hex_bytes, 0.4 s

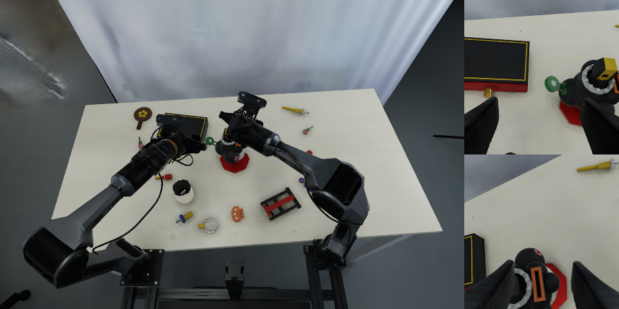R 41 672 533, 12 74 66, 91 18 -37, 45. L -149 671 476, 17 64 75, 98 -7 -16, 66. Camera 934, -1 85 53, 100 1 0

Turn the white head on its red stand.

969A6D7B37C07AD9BE8C884EA2F9C680B77F88065F
